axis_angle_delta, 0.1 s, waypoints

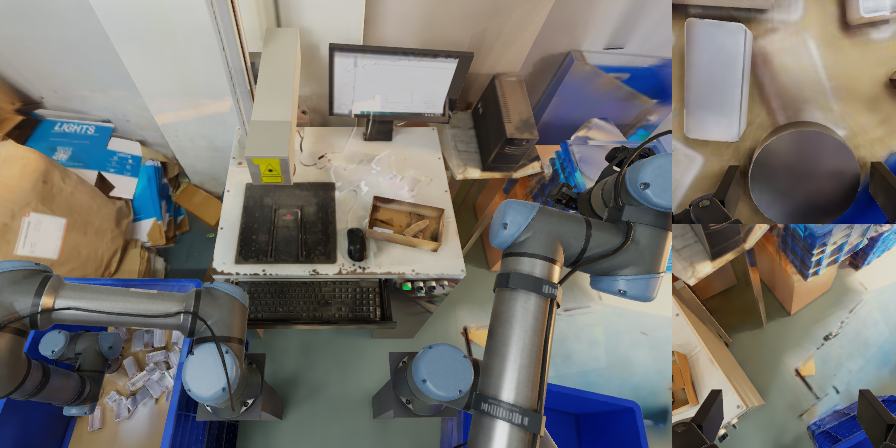R 269 -519 416, 39 -28 -88, -60 -80 -1, 87. L 118 773 -329, 0 0 -100, -68 73 0, 86. Camera -129 -2 1048, 51 -2 -86, -1 -100 2

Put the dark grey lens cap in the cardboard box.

right position: -0.1 -0.1 0.0; rotation: 0.02 0.00 -1.00 0.1; gripper: 8.8
left position: 0.0 0.0 -0.4; rotation: 0.39 0.11 -0.92 0.6; gripper: 8.6
